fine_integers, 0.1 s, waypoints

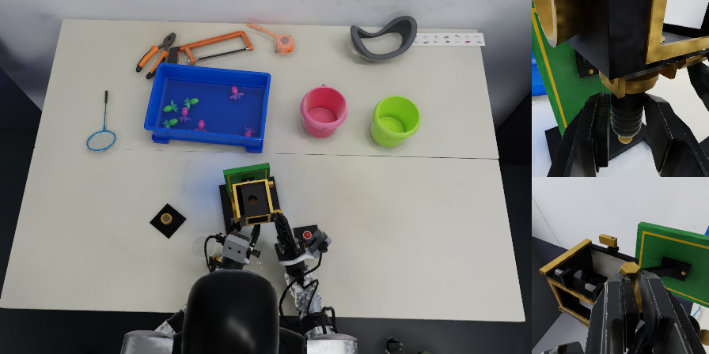R 281 -64 145, 79 32 52, 52 8 -85, 13. L 287 -6 120, 94 -34 -2, -34 -94 -3, 25. Camera 24 -32 1079, 35 0 -94, 2 -100 1
28143,-6395,14529,-9477,5582,-11816,1299,28688,-569,11996,20606,-3876,20303,2481

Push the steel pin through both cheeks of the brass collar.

28133,-6250,14526,-9403,5510,-11517,0,28678,-750,12161,20474,-3926,20302,0
